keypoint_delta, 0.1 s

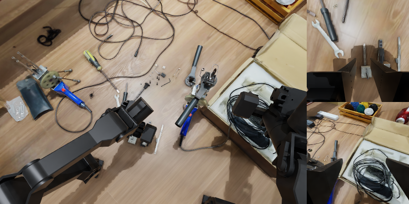R 308 494 142, 23 66 72, 95 1 -31, 86. L -77 716 106, 9 98 19, 93 -1 -38, 26. Camera 778, 0 96 27, 100 0 0

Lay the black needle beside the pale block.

R500500500500500500500500500 L516495578488504479501503485
